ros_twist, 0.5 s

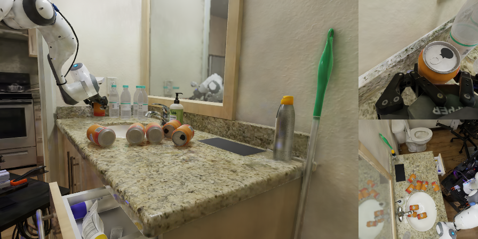R 784 141 72, 72 24 -65, 30 -95 -2, 66. Camera -294 -838 211, 92 38 -15, 38 -92 3

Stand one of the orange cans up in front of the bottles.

twist: {linear: {x: 0.000, y: -0.001, z: -0.008}, angular: {x: -0.01, y: 0.00, z: 0.02}}
gripper: {position: 0.026}
